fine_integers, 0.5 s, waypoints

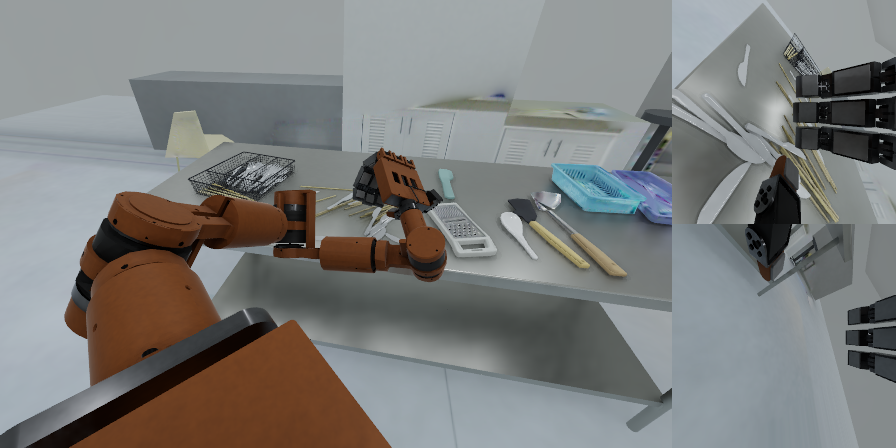R 501 -438 -226, 58 12 -81, -14 99 5, 114, tips -129 -30 147, -227 -163 111, -204 -195 108, -177 -221 95. L 604 534 71, -16 33 -93, -30 88 37, 26, tips -133 66 123, -124 96 122, -98 121 121, -74 145 110. Base. Head 53 35. Camera 57 44 513, 50 65 -57, 80 -60 0
50102,-43788,-22632,-1624,25054,1209,11400,-12940,-2961,14734,-22734,-16286,11051,-20379,-19491,10798,-17652,-22125,9499,60374,53414,7140,5046,-29440,-5466,2574,-13278,6594,12299,-12377,9623,12153,-9837,12081,12108,-7419,14450,10989,0,0,0,9236,6044

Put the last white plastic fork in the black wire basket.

50090,-43788,-22641,-1644,25066,1208,11400,-12899,-2985,14731,-22661,-16246,11119,-20297,-19442,10877,-17619,-22105,9532,58837,48370,6630,4721,-30025,-5108,2519,-13276,6591,12302,-12373,9618,12154,-9844,12088,12111,-7423,14455,10990,0,0,-23,9217,6055
